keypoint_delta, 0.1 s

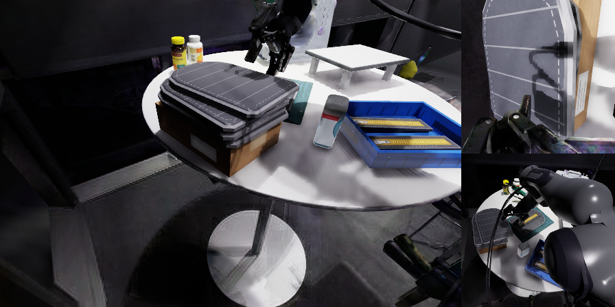R 62 159 462, -44 74 -51, 51 67 53, 86. Camera 273, 2 63 78, 100 -4 0

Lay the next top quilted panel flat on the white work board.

R506518524492441486458468456
